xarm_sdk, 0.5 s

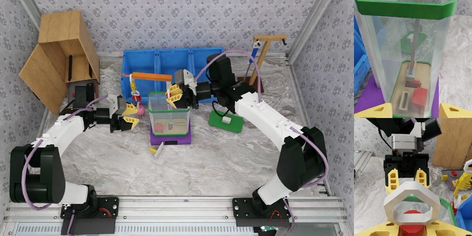R 292 19 290, -4 96 -26, 99 6 10, 16. L 283 143 186, 17 -95 -28, -98 -17 0, 34. Camera -153 -5 943, 49 0 -87, 0 -100 0
right.set_servo_cartesian([292.4, 19.4, 289.9, 159.4, -73.9, 113.5])
right.set_gripper_position(143)
left.set_servo_cartesian([282.7, 142.7, 186.1, 179.9, -73.8, -80.0])
left.set_gripper_position(309)

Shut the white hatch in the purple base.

right.set_servo_cartesian([283.7, 19.7, 363.3, 147.5, -76.1, 120.1])
right.set_gripper_position(0)
left.set_servo_cartesian([282.6, 142.7, 186.0, 179.7, -73.8, -79.8])
left.set_gripper_position(304)
